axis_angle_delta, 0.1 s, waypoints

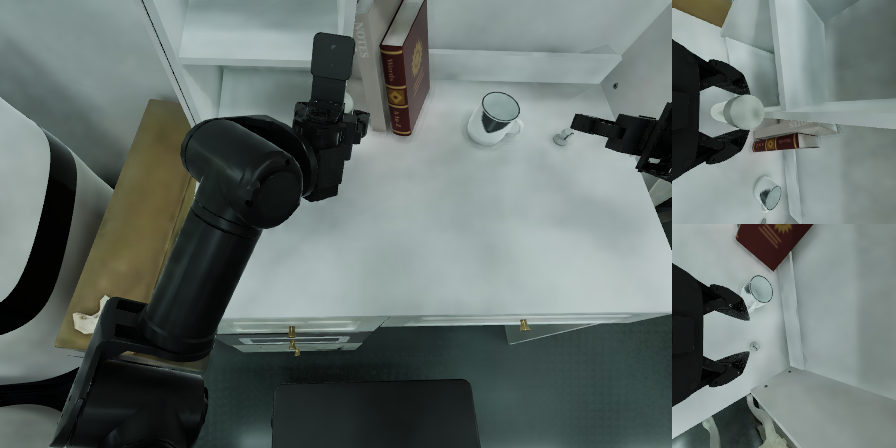R 597 -350 166, 72 -14 -68, -19 -98 1, 61. L 590 142 196, 79 -15 -59, -18 -98 0, 60. Camera 151 186 719, 40 -7 -91, -3 -100 6

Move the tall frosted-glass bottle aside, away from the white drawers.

right position: 0.0 0.0 0.0; rotation: -0.09 -0.58 0.81 0.1; gripper: 6.2
left position: 0.4 1.2 0.0; rotation: 0.43 -0.07 0.90 0.5; gripper: 4.7
